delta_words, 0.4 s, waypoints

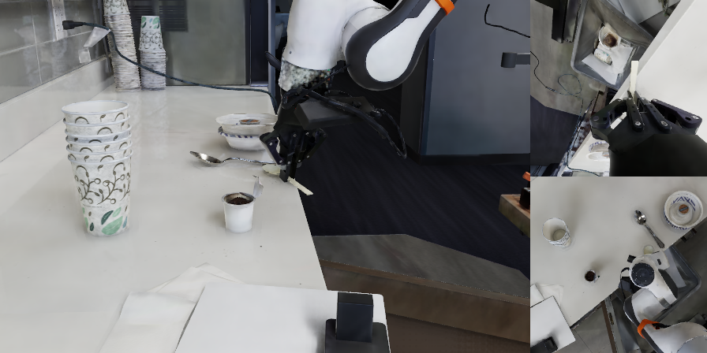R 41 310 923, -14 97 22, -86 0 -52, 10. Camera 324, 0 32 95, 100 0 0

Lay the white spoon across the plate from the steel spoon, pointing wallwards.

R left 3 up 72 away 24 tipaway 1 ccw 12 tipleft 1 close 10
